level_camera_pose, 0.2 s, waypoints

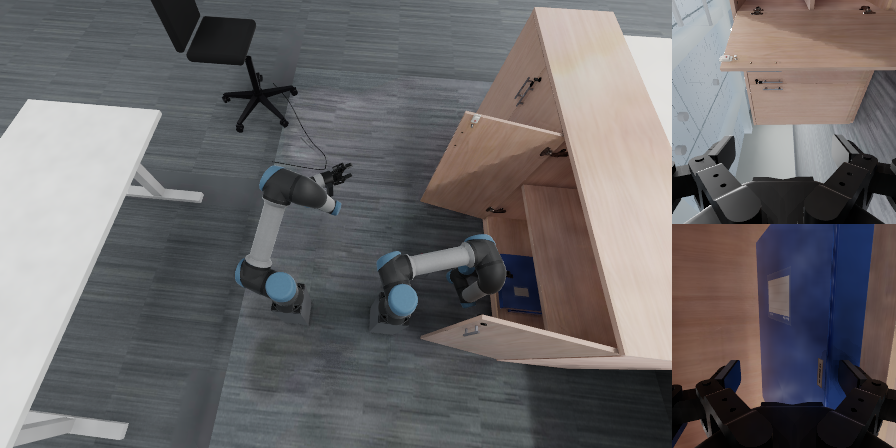R 948 1708 449, 91 40 -10, -40 92 4, 85. L 75 1308 898, 92 0 40, 0 100 0, 85. Camera 1855, 0 91 42, 100 0 0
R737927362591540490460592504085 L519827475592500540500600500085

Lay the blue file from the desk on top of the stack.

R741927362591540490460592504085 L519827475591500540500600500085
